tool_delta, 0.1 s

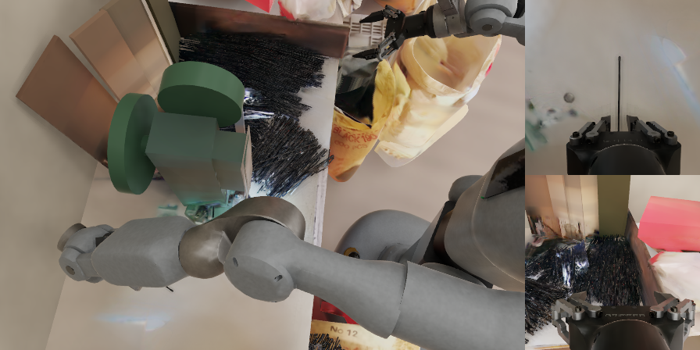R 233 815 647, -80 57 20, 24 -1 97, 102. L -302 999 107, -1 100 1, -53 1 -85, 25. Camera 1023, 0 94 33, 100 0 0

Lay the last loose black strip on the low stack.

L503502503499502501501
